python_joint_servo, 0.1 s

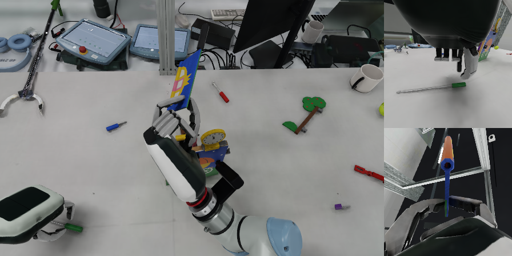R joints 17 -61 103 -137 -65 -277, 513 -34 402, 76 -37 53, 10 88 47, 4, tips 22 116 198, 29 134 200, 11 102 144, -14 105 142, -31 108 141. L joints -9 -75 -113 -174 -51 -86, 339 296 62, -9 -26 -96, 96 -29 -1, 23, tips -28 101 209, -31 138 211, -15 98 148, 10 103 143, 26 109 141. Camera 189 -13 804, 52 -6 -85, -5 -100 4
right.servo_j([0.289, -1.071, 1.793, -2.387, -1.139, -4.835])
right.gripper.move(0.004)
right.move_thumb(0.022, 0.116, 0.198)
right.move_index(0.029, 0.134, 0.200)
right.move_middle(0.011, 0.102, 0.144)
right.move_ring(-0.014, 0.105, 0.142)
right.move_little(-0.031, 0.108, 0.141)
left.servo_j([-0.151, -1.309, -1.978, -3.036, -0.884, -1.504])
left.gripper.move(0.023)
left.move_thumb(-0.028, 0.101, 0.209)
left.move_index(-0.031, 0.138, 0.211)
left.move_middle(-0.015, 0.098, 0.148)
left.move_ring(0.010, 0.103, 0.143)
left.move_little(0.026, 0.109, 0.141)

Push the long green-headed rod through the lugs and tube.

right.gripper.move(0.000)
right.move_thumb(0.022, 0.115, 0.199)
left.servo_j([-0.125, -1.343, -1.943, -3.021, -0.843, -1.511])
left.gripper.move(0.030)
left.move_thumb(-0.028, 0.102, 0.209)
left.move_little(0.026, 0.109, 0.140)
